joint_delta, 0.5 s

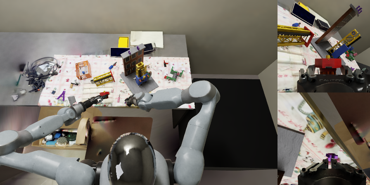R joints 43 68 -102 103 -70 11 -19, 493 71 41, 36 48 -80, -80 60 -1, 8. L joints -56 -18 125 -105 -124 -4 24, 502 207 122, 61 -68 -40, -31 -67 67, 65. Camera -1 -19 1221, 43 -1 -90, -2 -100 0

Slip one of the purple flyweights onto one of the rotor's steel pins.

R407431465569304269369492 L500500500500500500500458
